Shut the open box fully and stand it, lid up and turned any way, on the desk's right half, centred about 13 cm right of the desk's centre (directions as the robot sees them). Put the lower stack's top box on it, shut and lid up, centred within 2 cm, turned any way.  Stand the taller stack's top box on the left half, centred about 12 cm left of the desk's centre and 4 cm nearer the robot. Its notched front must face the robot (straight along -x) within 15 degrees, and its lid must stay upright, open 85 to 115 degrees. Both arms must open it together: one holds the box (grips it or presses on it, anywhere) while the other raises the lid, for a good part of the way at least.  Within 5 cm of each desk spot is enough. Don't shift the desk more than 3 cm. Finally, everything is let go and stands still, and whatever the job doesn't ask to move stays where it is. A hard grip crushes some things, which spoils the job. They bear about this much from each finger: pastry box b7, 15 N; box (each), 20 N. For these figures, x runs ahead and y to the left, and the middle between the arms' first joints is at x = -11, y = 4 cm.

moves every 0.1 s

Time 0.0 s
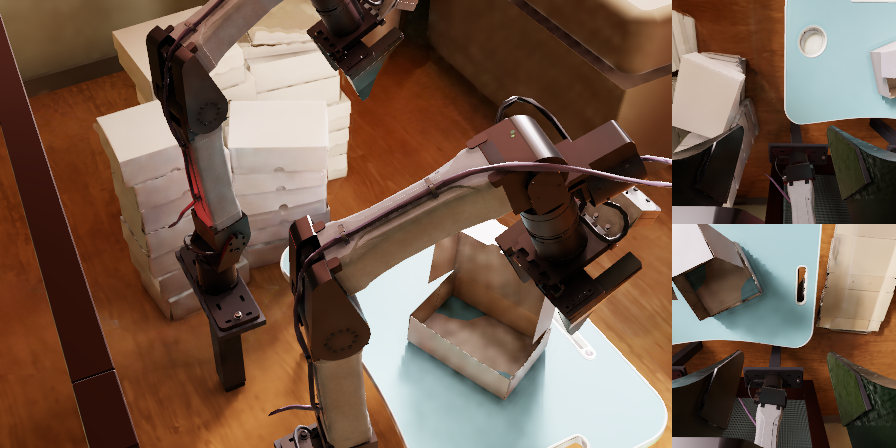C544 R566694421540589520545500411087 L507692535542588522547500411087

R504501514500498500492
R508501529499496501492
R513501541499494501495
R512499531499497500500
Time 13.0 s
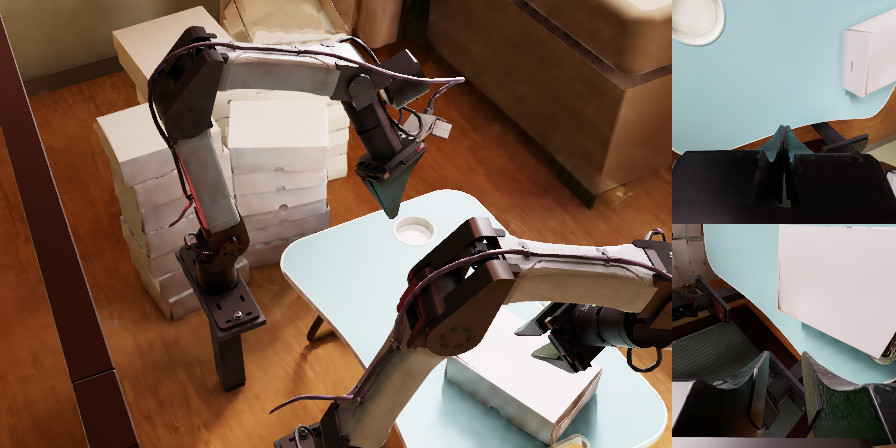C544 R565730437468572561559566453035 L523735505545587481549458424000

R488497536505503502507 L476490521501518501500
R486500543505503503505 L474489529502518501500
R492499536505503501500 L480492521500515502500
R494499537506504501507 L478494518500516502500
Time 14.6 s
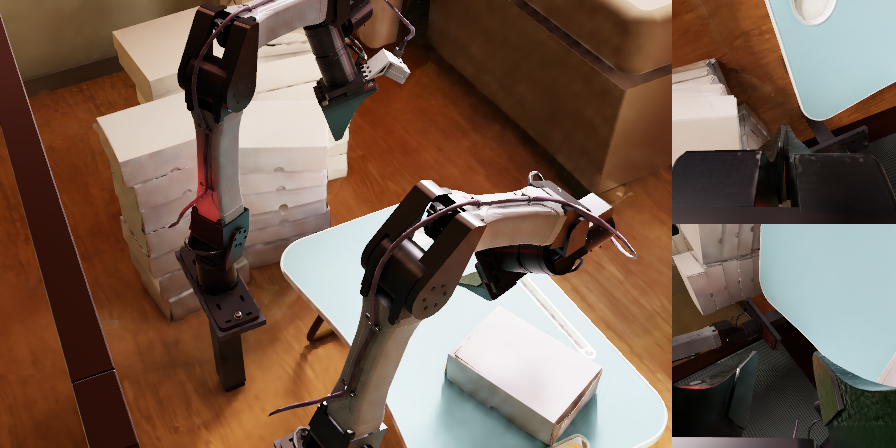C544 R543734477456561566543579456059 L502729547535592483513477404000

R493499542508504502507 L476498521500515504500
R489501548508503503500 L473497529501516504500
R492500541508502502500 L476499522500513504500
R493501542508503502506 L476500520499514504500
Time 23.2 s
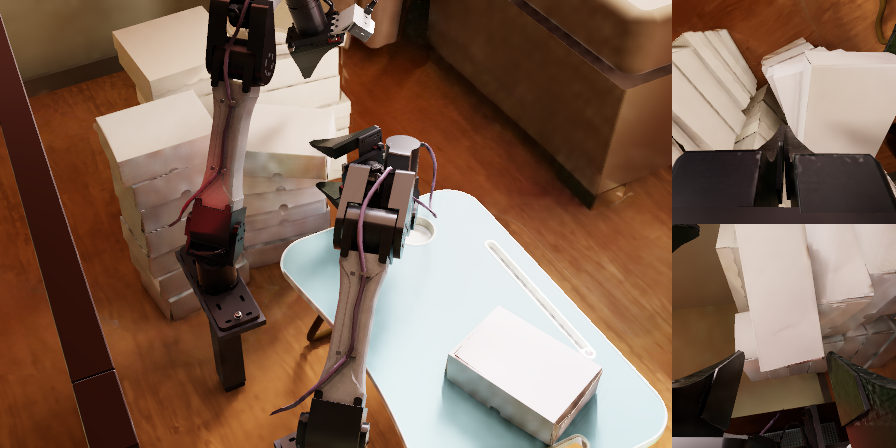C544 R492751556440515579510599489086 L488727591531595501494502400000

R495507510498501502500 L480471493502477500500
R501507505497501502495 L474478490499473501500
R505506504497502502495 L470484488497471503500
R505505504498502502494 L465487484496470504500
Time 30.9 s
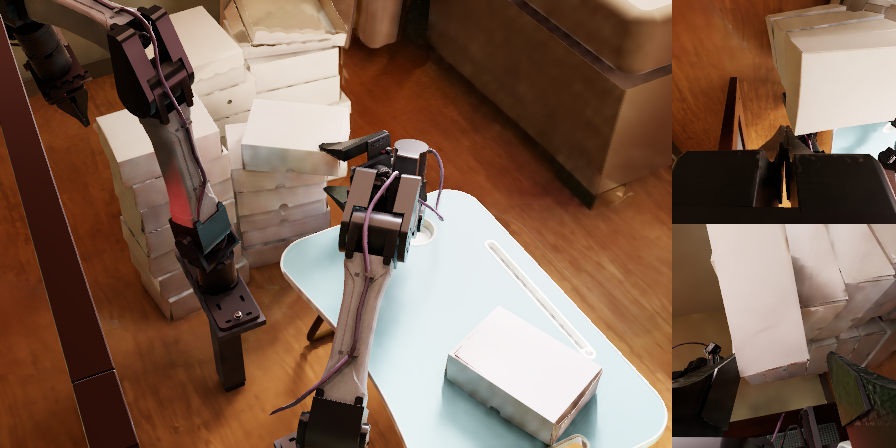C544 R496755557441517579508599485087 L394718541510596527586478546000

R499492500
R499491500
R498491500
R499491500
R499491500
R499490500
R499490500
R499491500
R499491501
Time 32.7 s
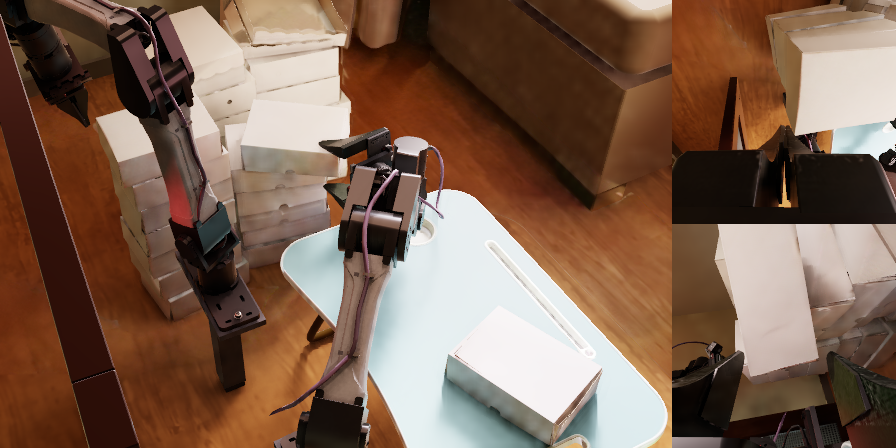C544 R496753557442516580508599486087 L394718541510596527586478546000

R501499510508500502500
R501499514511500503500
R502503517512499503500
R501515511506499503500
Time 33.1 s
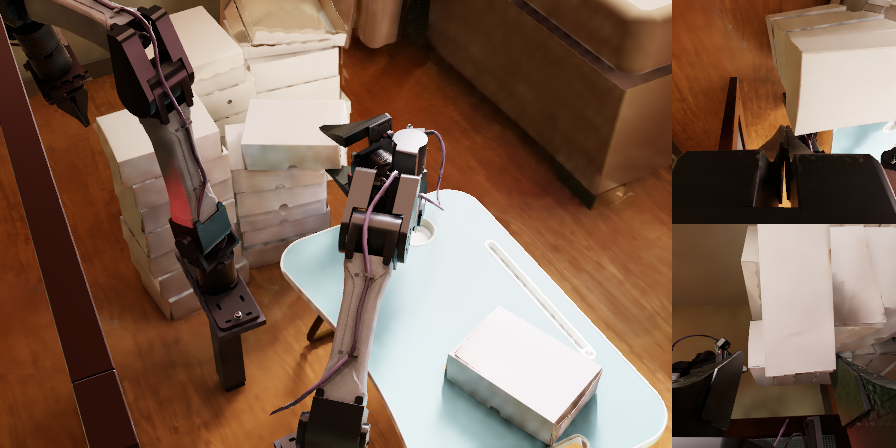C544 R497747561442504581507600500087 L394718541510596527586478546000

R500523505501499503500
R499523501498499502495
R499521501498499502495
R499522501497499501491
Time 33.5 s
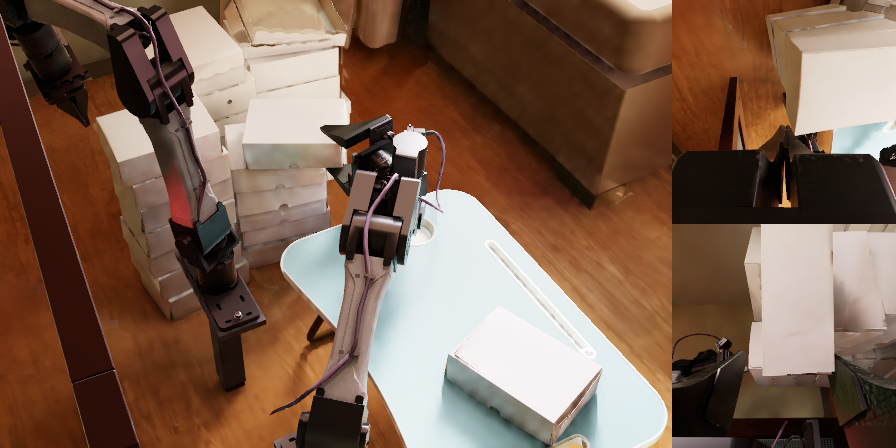C544 R497747561442502581506600502082 L394718541510596527586478546000

R499523501497499501491
R499522500497499501491
R499517500497499501491
R499508499499499501491
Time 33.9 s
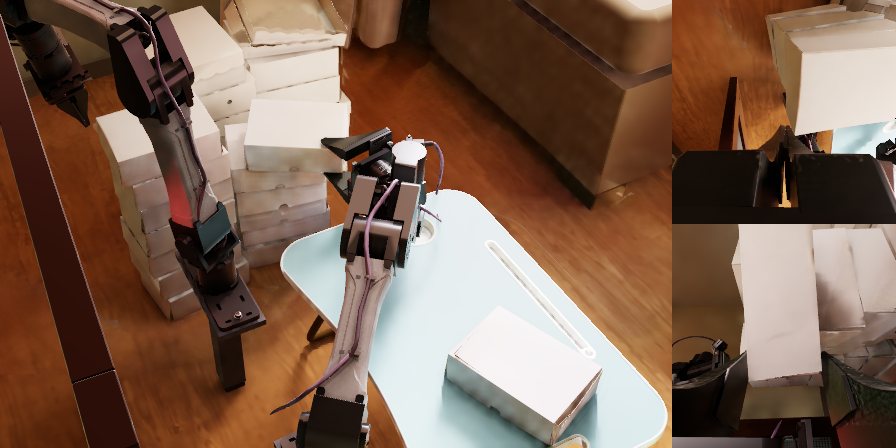C544 R497753562442504581505600499069 L394718541510596527586478546000

R500499500500499500491
R500496500501499500491
R500498499500499500491
R500499499500500500491
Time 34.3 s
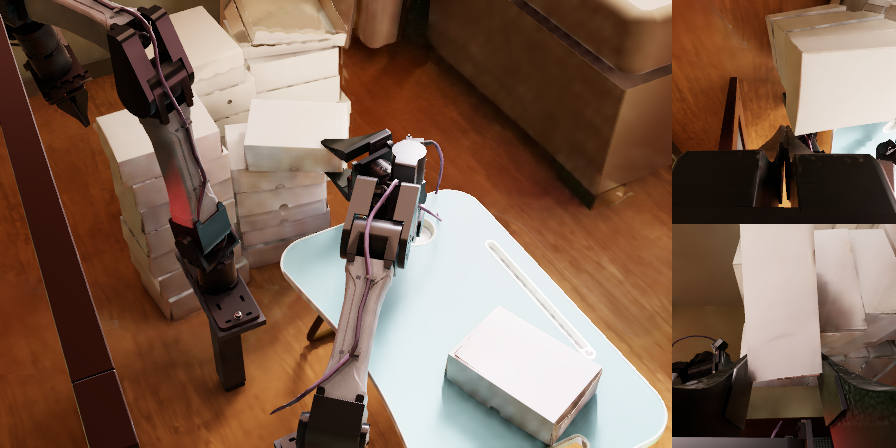C544 R497752562441503581505600500061 L394718541510596527586478546000

R500500499500500500495
R500500499500500500495
R500500499500500500495
R500500499500500500506
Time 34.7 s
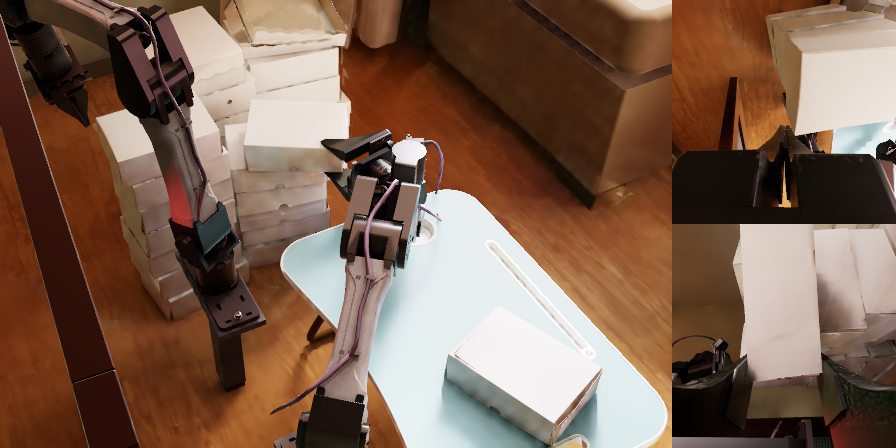C544 R497752562441503581505600500061 L394718541510596527586478546000

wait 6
R500495499
R500490499
R502479498498500501500
R504469498497500502500
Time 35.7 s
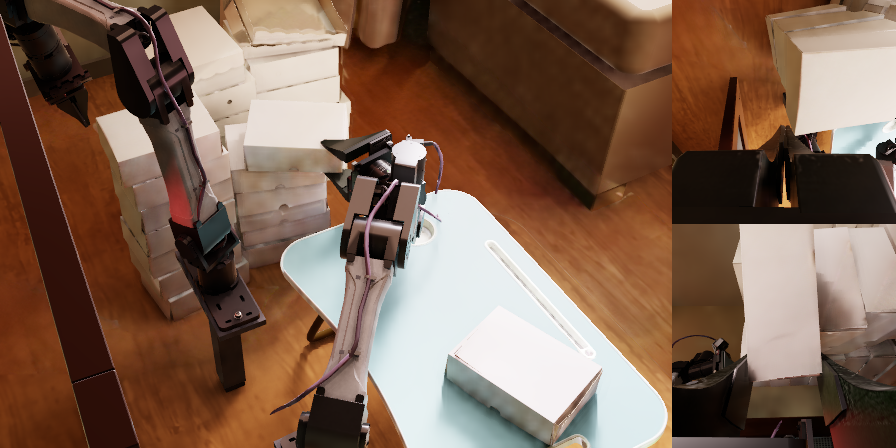C544 R497752561441503581505600499061 L394718541510596527586478546000

R509460495496500502500
R515453494495500503500
R513457496497500502500
R512468498498501502500
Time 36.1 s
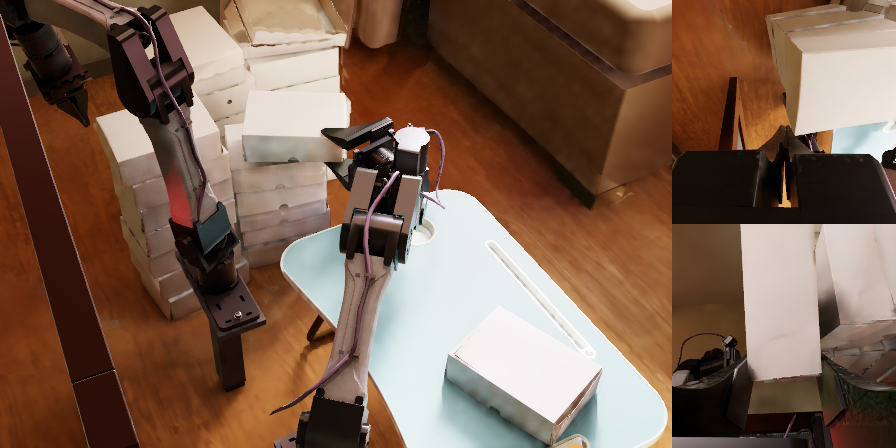C544 R497744560440504580503600498060 L394718541510596527586478546000

R510481499497501501500
R507488499496501502500
R506487499497501501500
R506486499
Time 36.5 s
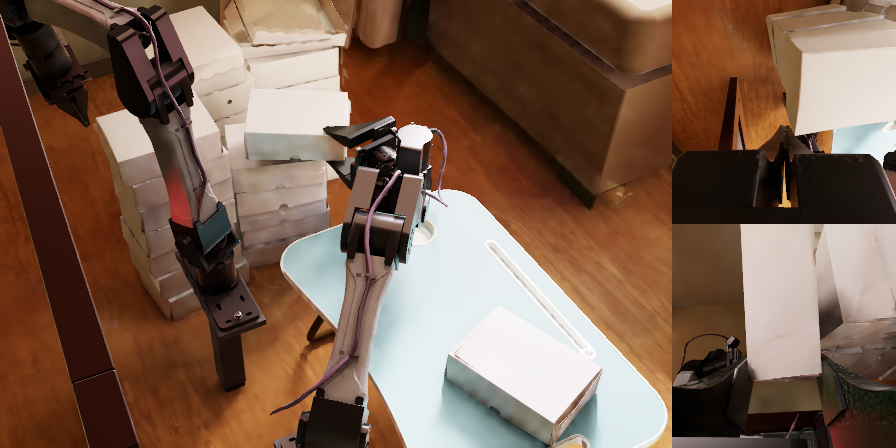C544 R498744560440505580502600495060 L394718541510596528586478546000

R506486500
R505486500
R503491500
R501497500
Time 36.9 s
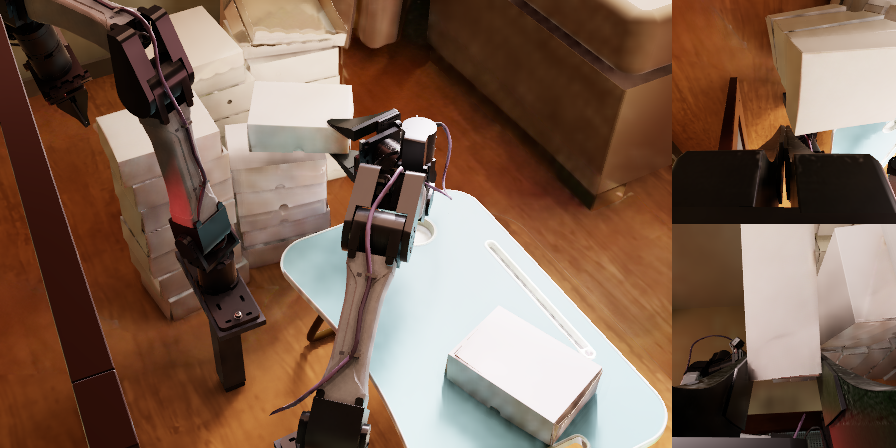C544 R499739560440505580502600496060 L394718541510596528586478546000

R499502500
R499503500
R499503500
R499503500
R499503500
R499502500
R499502500
R499502501
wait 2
R511500490499504500500
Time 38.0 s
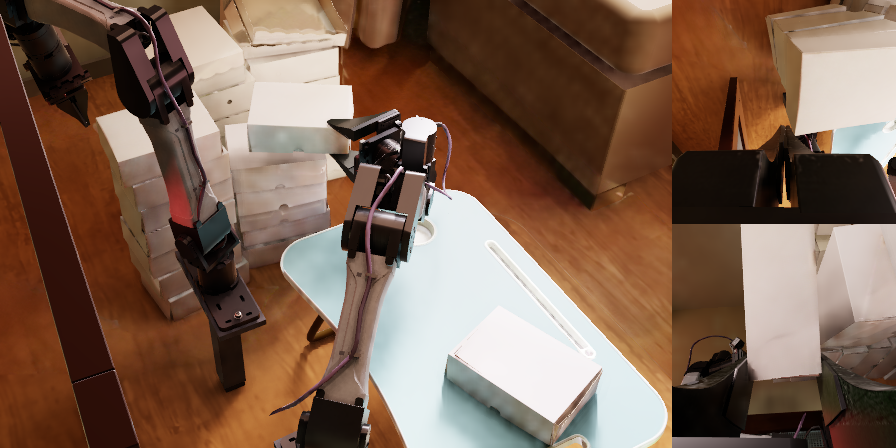C544 R499740559440506580502600494060 L394718541510596528586478546000

R522499480499507500500
R532495472500509499500
R531481482505509497500
R532473483508510495500
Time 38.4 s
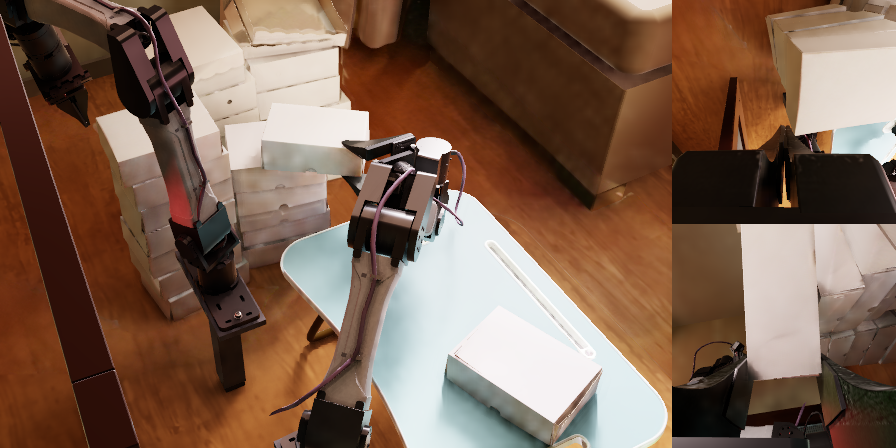C544 R507745550446512583498599485060 L394718541510596528586478546000

R529473480508510495500
R531479473506511494500
R524483482507509494500
R528485480507510494500
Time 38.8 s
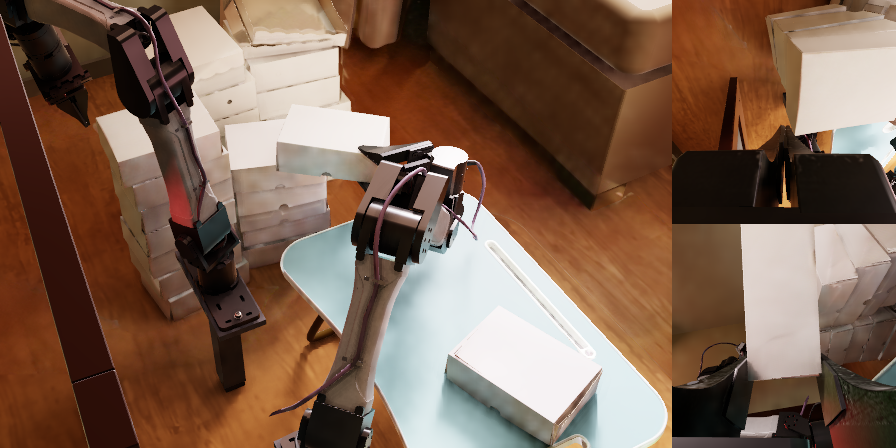C544 R514741542452512587498599485060 L394718541510596528586478546000

R527486477507511493500
R528488468505512494500
R524484479506510493500
R524482478508511493500 L500509500499501499500
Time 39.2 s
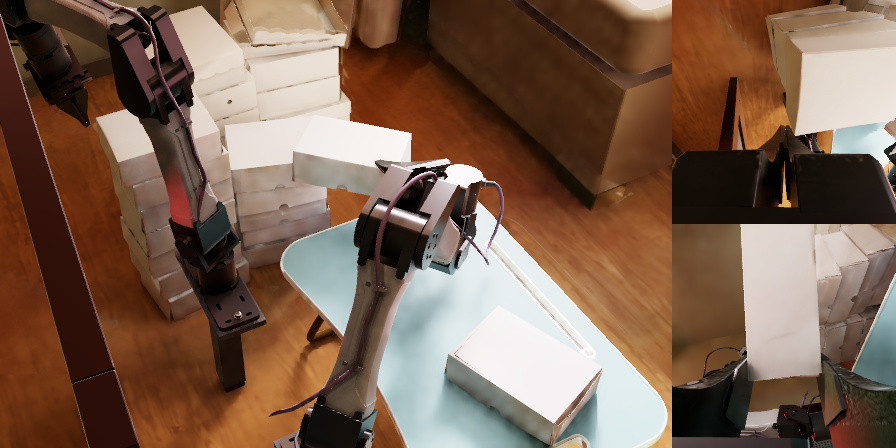C544 R520741532460514591497599483060 L394718541510596528586478546000

R522485475507511492500 L500518499498501498500
R522489466506513493500 L501527499497501497500
R521488476506511493500 L500523499498501498500
R522486477507511493500 L499521501
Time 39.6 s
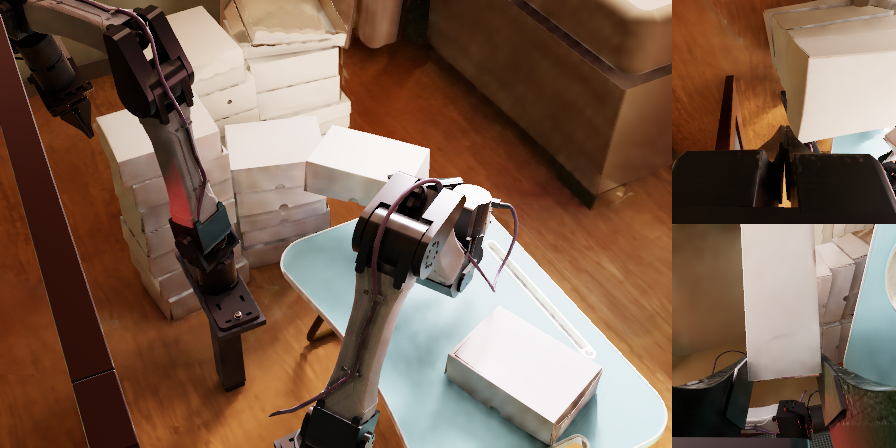C544 R525741521469515594496598483060 L394724541513596526585476546000

R521487474507512493500 L499521501499501499500
R522490465506513493500 L501524501
R520488475506511493500 L501518501
R521486475506511493500 L504514503
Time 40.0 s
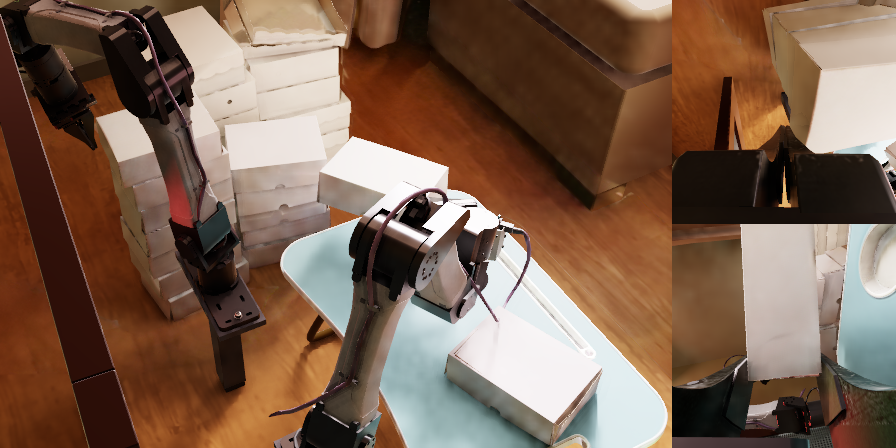C544 R530740511479516596495598483060 L395730541514596525585475546000

R520487472506511492500 L506510506
R520491463505513493500 L511510507
R519490474505511493500 L509506505
R518490474505511492500 L509501504
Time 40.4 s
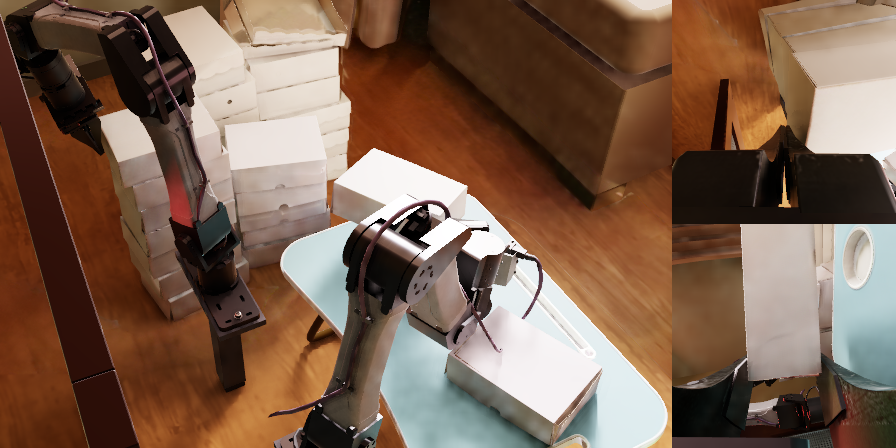C544 R534740500489516598493598483060 L397734543516596524586475545000

R518490471505511492500 L509497504
R519492462504513493500 L512496505
R517491473504510493500 L511495503
R516491473504509492500 L510495503
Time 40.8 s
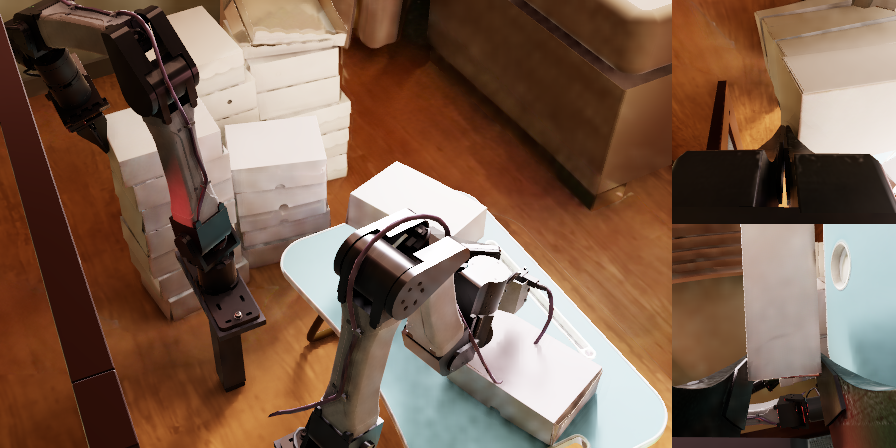C544 R538739489500516599492598484060 L399734544515596524586475545000

R516492470503510492500 L510495503
R517494461503512493500 L513496503
R513493471503508493500 L511496502
R511493472503506492500 L511496502
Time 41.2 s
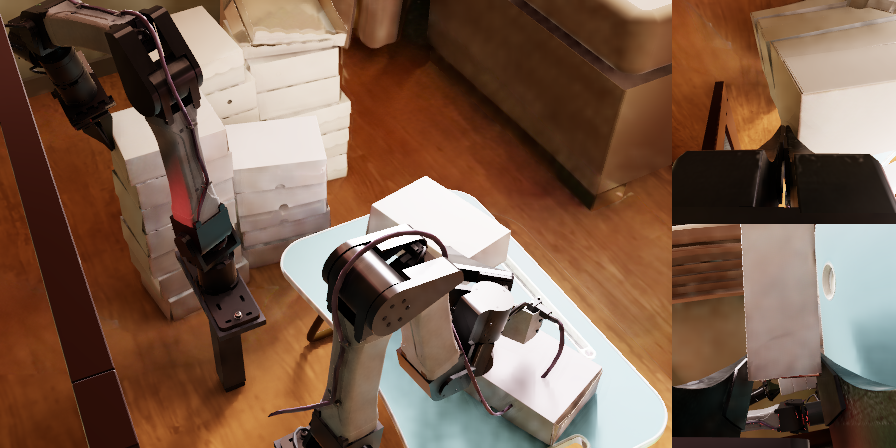C544 R544739478514516598491598485060 L401734545515596524586475545000

R510494468502506493500 L511496502
R510495460502508493500 L514496503
R507494471502505493500 L512495502
R505496472501504494500 L511495502
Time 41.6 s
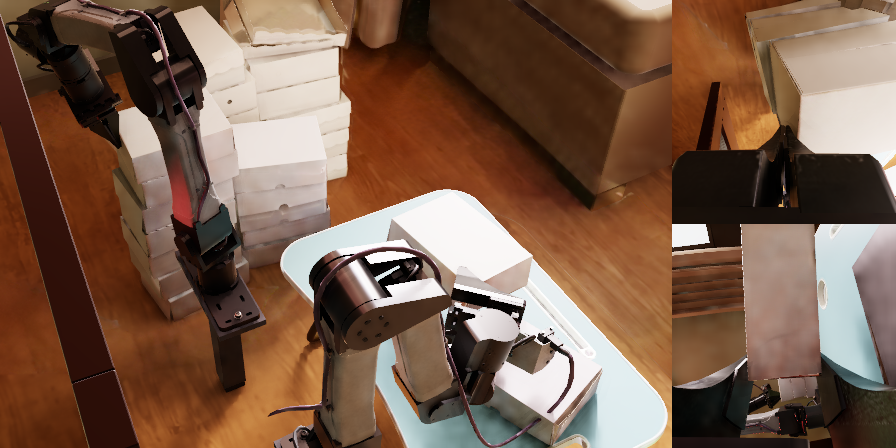C544 R548739467525515596491599487060 L404733547515596524586475545000

R507497469500504494500 L511495502
R509499460500507495500 L513495503
R505501471499504497500 L511496502
R502505472499503499500 L510495501
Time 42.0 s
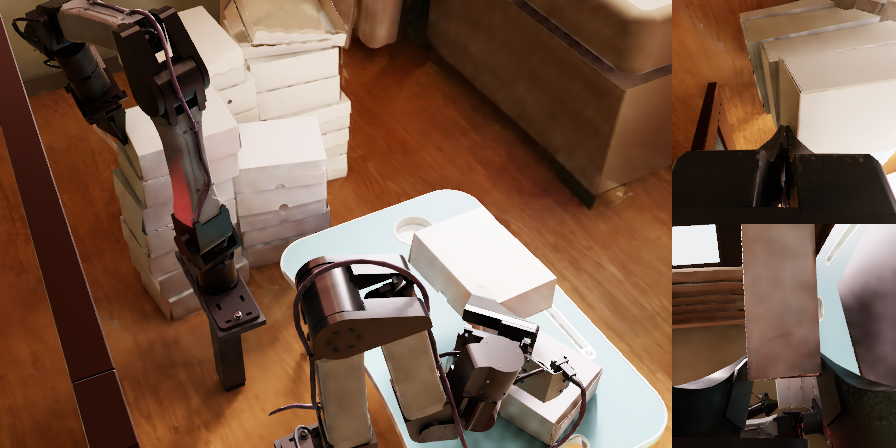C544 R553737455536512593494599489060 L406733548515596524586475545000

R503507469499503500500 L510495501
R507508460499506500500 L512495502
R504506471499503500500 L511496501
R501506473500502500500 L511495501
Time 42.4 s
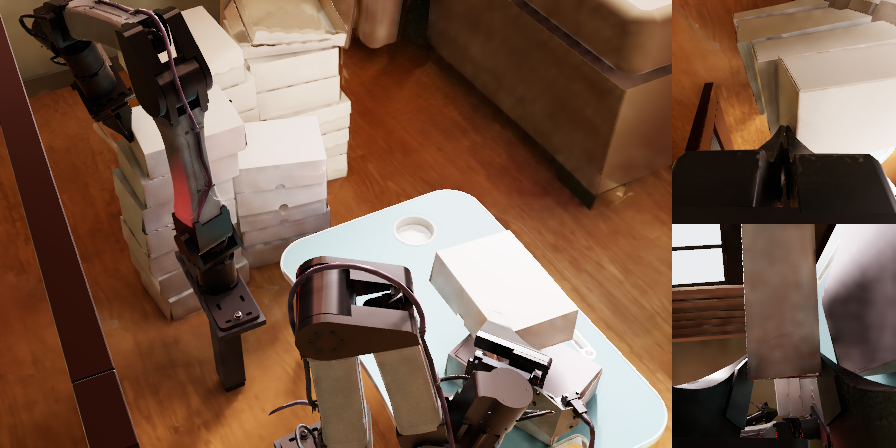C544 R557738444545512588494599489060 L409732550515596525586475545000

R501508471500502500500 L510495501
R505509465500505501500 L511495502
R503510473500503501500 L510495501
R501510479501500502500 L509496500
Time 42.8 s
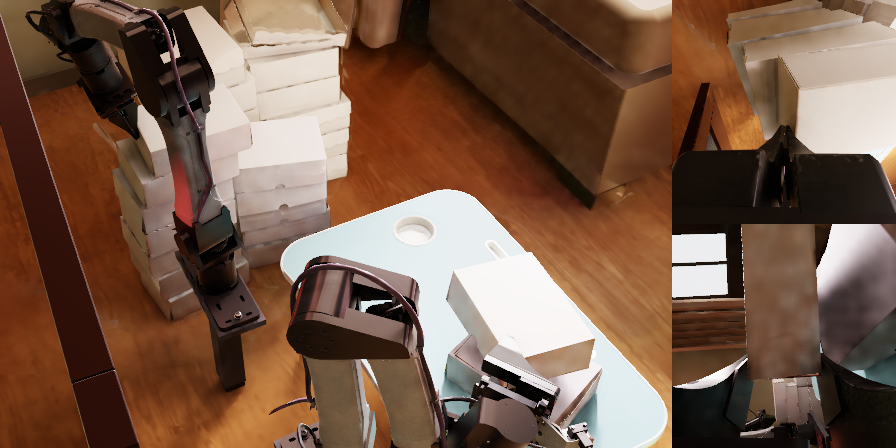C544 R560738433553511584495599490060 L411732551516596525586474545000

R501510482501500502500 L507496499
R503509481 L507496499
R504506484501500501500 L506496499
R504505487501499501500 L506496499
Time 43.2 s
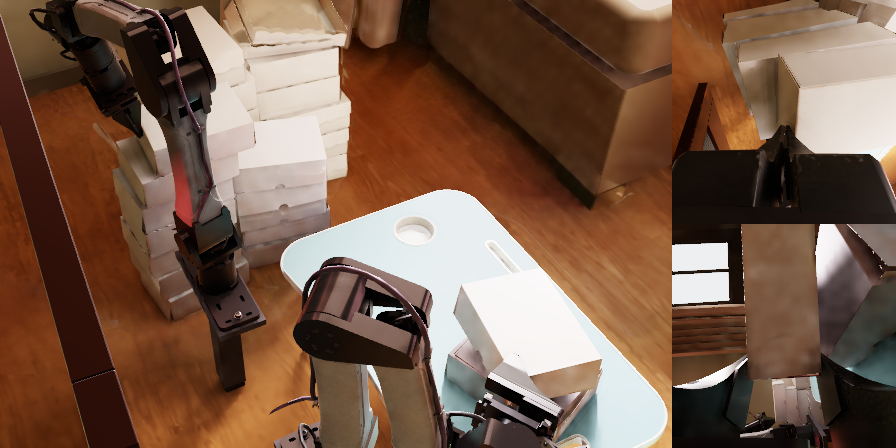C544 R562740427556512582494599490060 L412731552516596525585474545000

R502505490501499501500 L505496498
R502505491 L505496498
R503504491501499501500 L505496498
R503504491 L505496498
